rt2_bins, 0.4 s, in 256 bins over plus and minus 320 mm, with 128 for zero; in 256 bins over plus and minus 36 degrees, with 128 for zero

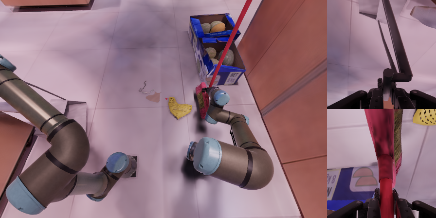R 494 -305 240, 72 -9 -68, 12 99 -2, 21. L 354 802 604, 67 21 -71, -29 96 0, 13. Camera -123 37 1065, 48 0 -87, -2 -100 -1

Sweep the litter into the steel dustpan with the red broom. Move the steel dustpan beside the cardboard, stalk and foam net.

0 131 134 128 128 128 126 255 134 123 128 128 128 124 255
